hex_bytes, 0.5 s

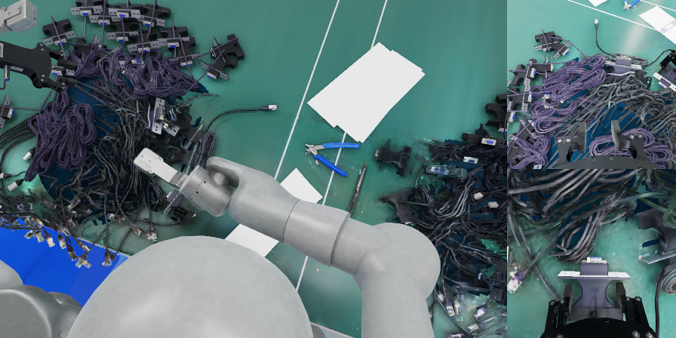R -162 1017 310, -32 93 20, 52 -1 85, 54. L -376 794 516, 69 71 14, 19 1 -98, 32. Camera 1044, 0 93 36, 100 0 0

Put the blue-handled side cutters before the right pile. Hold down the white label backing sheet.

8187F873A7F87FA7FE28086E8D38BE7977AC890874
